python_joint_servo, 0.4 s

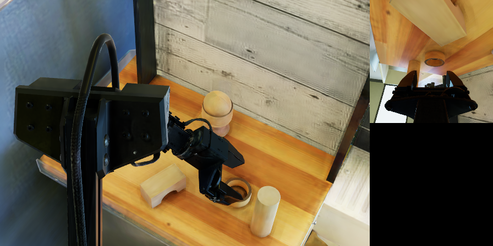R joints 28 34 20 -58 56 132, 337 49 53, 30 -64 -71, 88 46 -5, 55. Camera -15 -104 681, 50 33 -80, 55 -84 0
arm.servo_j([0.486, 0.586, 0.351, -1.008, 0.971, 2.305])
arm.gripper.move(0.055)

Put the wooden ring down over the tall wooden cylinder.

arm.servo_j([0.503, 0.670, 0.301, -1.075, 1.053, 2.454])
arm.gripper.move(0.056)
